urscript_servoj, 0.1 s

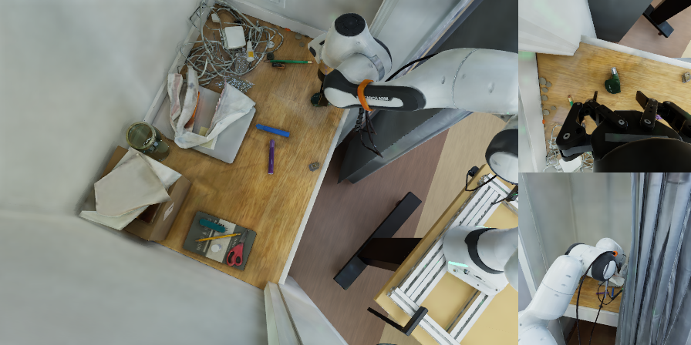R joints -11 38 5 -97 -4 135 -37, 669 -76 83, -1 0 -100, -54 84 1, 86. Camera 498 421 1102, 13 -14 -98, -73 -68 0
servoj([-0.1859, 0.6696, 0.0812, -1.6910, -0.0752, 2.3510, -0.6394])
rq_move(6)

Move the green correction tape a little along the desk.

servoj([-0.1873, 0.7381, 0.0836, -1.6723, -0.0904, 2.3995, -0.6616])
rq_move(2)
